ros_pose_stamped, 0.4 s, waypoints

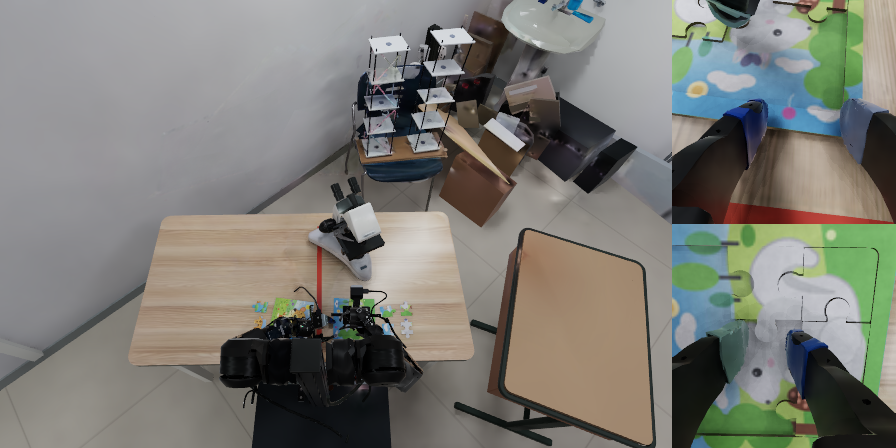R 242 -125 24, 35 -1 -94, -2 -100 0, 22. L 191 -52 16, 10 -88 -47, -99 -12 0, 40. Camera -155 -47 1329, 51 -1 -86, 0 -100 1
right_pose: {position: {x: 0.2424, y: -0.1253, z: 0.0236}, orientation: {x: 0.984, y: -0.011, z: 0.179, w: 0.004}}
right_gripper: {position: 0.0225}
left_pose: {position: {x: 0.1907, y: -0.0516, z: 0.0161}, orientation: {x: 0.641, y: -0.570, z: 0.384, w: 0.342}}
left_gripper: {position: 0.0404}

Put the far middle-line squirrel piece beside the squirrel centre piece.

right_pose: {position: {x: 0.2395, y: -0.1240, z: 0.0139}, orientation: {x: 0.984, y: -0.013, z: 0.176, w: 0.002}}
right_gripper: {position: 0.0214}
left_pose: {position: {x: 0.1813, y: -0.0329, z: -0.0055}, orientation: {x: 0.654, y: -0.591, z: 0.351, w: 0.316}}
left_gripper: {position: 0.0399}
